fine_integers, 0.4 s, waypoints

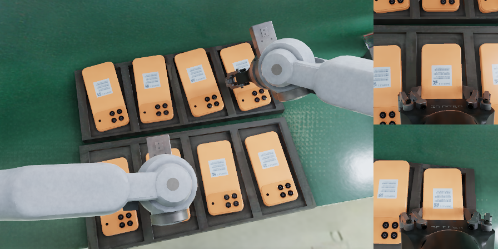R 544 -168 25, 38 5 -92, 14 -99 1, 77. L 313 52 21, 21 -1 -98, 1 -100 1, 77. Camera 101 43 1022, 33 -5 -94, -16 -99 0
54438,-16769,2456,-30547,-2245,-6148,7696,31266,5156,2054,31168,97,3255,7705

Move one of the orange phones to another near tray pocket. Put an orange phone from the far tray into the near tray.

47784,-10417,6951,-30643,-1792,-6022,3649,35656,10793,9245,31227,193,3166,3584
